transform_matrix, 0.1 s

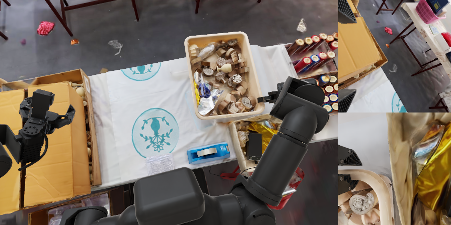R 418 -547 69, 23 16 -96, 4 98 17, 15. L 443 347 406, 74 6 -67, -29 -87 -40, 107. Camera 142 -19 1119, 26 -4 -96, -16 -99 0
right matrix: -0.972 0.044 0.232 0.418 0.081 0.984 0.156 -0.547 -0.221 0.170 -0.960 0.069; gripper: 0.015
left matrix: 0.609 -0.290 0.738 0.443 -0.489 -0.870 0.061 0.347 0.625 -0.398 -0.672 0.406; gripper: 0.107

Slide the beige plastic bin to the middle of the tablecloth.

right matrix: -0.972 0.045 0.233 0.418 0.082 0.985 0.154 -0.547 -0.222 0.168 -0.960 0.069; gripper: 0.000
left matrix: 0.609 -0.291 0.738 0.443 -0.489 -0.870 0.060 0.347 0.624 -0.397 -0.673 0.406; gripper: 0.108
